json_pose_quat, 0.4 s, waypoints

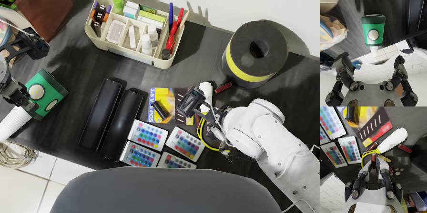R 319 -141 54, 17 24 -96, 81 -59 0, 11. L 369 325 170, -2 1 -100, -68 -73 1, 116. Camera 188 -9 1065, 17 0 -99, 2 -100 0
{"right": {"position": [0.319, -0.141, 0.054], "rotation": [0.069, -0.882, -0.448, -0.131], "gripper": 0.011}, "left": {"position": [0.369, 0.325, 0.170], "rotation": [0.001, -0.930, 0.366, 0.009], "gripper": 0.116}}

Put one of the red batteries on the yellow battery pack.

{"right": {"position": [0.337, -0.088, 0.053], "rotation": [0.083, -0.830, -0.537, -0.127], "gripper": 0.000}, "left": {"rotation": [0.001, -0.930, 0.367, 0.009]}}
